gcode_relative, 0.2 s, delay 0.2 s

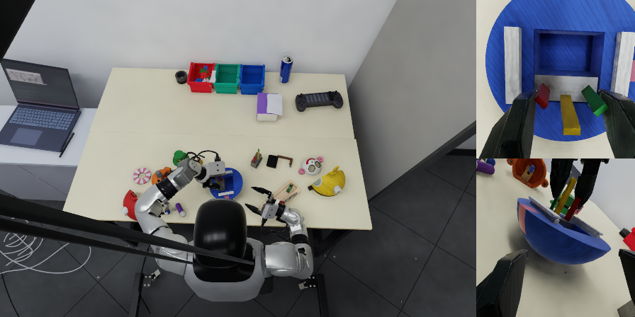R 248 -68 72, 43 90 -1, 73 -35 59, 64. L 305 54 80, 7 -53 -84, -99 -13 0, 44. Camera -110 -47 1058, 47 3 -88, 2 -100 -2

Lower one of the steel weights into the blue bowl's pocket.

T1 G91 G1 X0.0 Y0.0 Z0.0 A0.0 B0.0 C0.0 S64.5
T2 G91 G1 X-0.5 Y-1.4 Z0.3 A0.9 B-0.2 C-0.3 S0.2
